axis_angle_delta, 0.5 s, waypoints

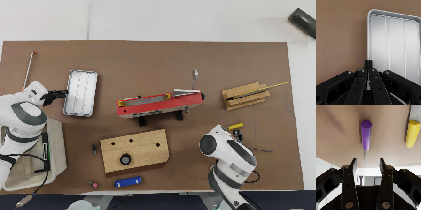R 361 -411 70, -9 -71 -69, 99 -13 0, 47. L 632 463 44, 39 -24 -89, -8 -97 23, 4. Camera 451 16 885, 13 -3 -99, -1 -100 3

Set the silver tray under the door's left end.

right position: 0.0 0.0 0.0; rotation: -0.09 0.84 0.54 0.1; gripper: 4.8
left position: -10.1 -14.4 -0.9; rotation: -0.12 -0.15 0.98 13.8; gripper: 0.0
